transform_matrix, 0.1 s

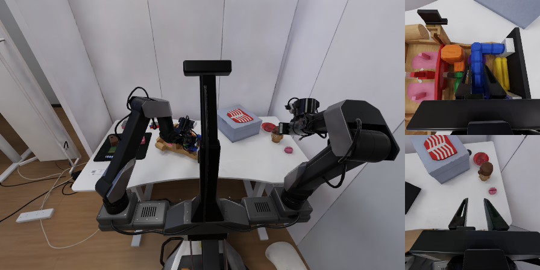R 249 -368 221, 76 -9 -65, -12 -99 0, 34. L 384 46 62, 67 -39 -64, -49 -87 2, 22. Camera -367 25 673, 79 -2 -61, -3 -100 0
right matrix: 0.640 -0.123 0.758 0.249 -0.080 -0.992 -0.094 -0.368 0.764 -0.001 -0.645 0.221; gripper: 0.034
left matrix: 0.566 -0.486 0.666 0.384 -0.294 -0.874 -0.388 0.046 0.770 0.024 -0.637 0.062; gripper: 0.022

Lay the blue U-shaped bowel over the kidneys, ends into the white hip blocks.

right matrix: 0.639 -0.122 0.759 0.249 -0.080 -0.993 -0.092 -0.368 0.765 -0.002 -0.644 0.221; gripper: 0.035
left matrix: 0.567 -0.485 0.666 0.384 -0.292 -0.874 -0.387 0.046 0.770 0.025 -0.637 0.062; gripper: 0.010
